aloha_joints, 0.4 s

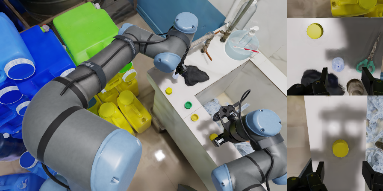R joints -58 -72 -142 -55 90 -11, 319 -261 80, 0 0 -100, 67 -74 0, 58. L joints -107 -118 -87 -64 90 -153, 595 -12 106, 2 0 -100, 70 71 2, 51. Camera 154 27 877, 34 9 -94, 20 -98 -2
[-1.865, -2.062, -1.522, -1.117, 1.576, -2.671, 0.58, -1.009, -1.265, -2.481, -0.965, 1.578, -0.190, 0.66]

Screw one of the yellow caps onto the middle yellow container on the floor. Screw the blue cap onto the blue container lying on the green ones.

[-1.891, -2.136, -1.453, -1.129, 1.571, -2.858, 0.59, -1.010, -1.265, -2.481, -0.964, 1.578, -0.190, 0.66]
